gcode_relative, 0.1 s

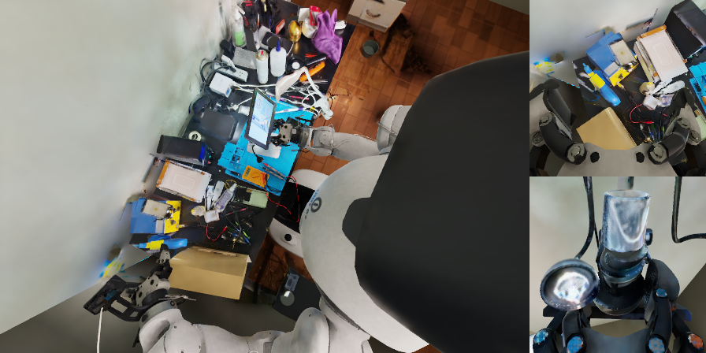R 359 -197 208, 96 26 5, -26 97 0, 64. L 458 345 351, 78 -22 -58, -28 -96 -1, 120. Camera 236 33 895, 5 -10 -99, -90 -44 0

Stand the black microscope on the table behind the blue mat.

T1 G91 G1 X6.1 Y-0.3 Z1.1 A0.0 B0.0 C0.0 S23.0
